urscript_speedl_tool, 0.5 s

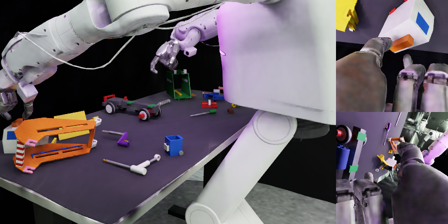R -12 155 1254, 2 54 -84, 76 -56 -34, 64, tips -47 -58 203, -44 -132 202, -18 -75 99, 1 -78 91, 19 -87 80. L -427 241 840, -1 97 26, -100 0 -4, 32, tips -44 76 197, -42 115 198, -17 75 101, 3 76 93, 21 82 84. Camera 338, 0 26 97, 100 0 0

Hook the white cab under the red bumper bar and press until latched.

speedl(in_tool([0.000, 0.000, 0.000, 0.00, 0.00, 0.00]), a=5) # right
rq_move(75) # right
set_thumb([0.000, 0.000, 0.000]) # right
set_index([0.000, 0.000, 0.000]) # right
set_middle([0.000, 0.000, 0.000]) # right
set_ring([0.000, 0.000, 0.000]) # right
set_little([0.000, 0.000, 0.000]) # right
speedl(in_tool([0.000, 0.000, 0.015, 0.00, 0.00, 0.00]), a=5) # left
rq_move(163) # left
set_thumb([0.000, 0.000, 0.000]) # left
set_index([0.000, 0.000, 0.000]) # left
set_middle([0.000, 0.000, 0.000]) # left
set_ring([0.000, 0.000, 0.000]) # left
set_little([0.000, 0.000, 0.000]) # left
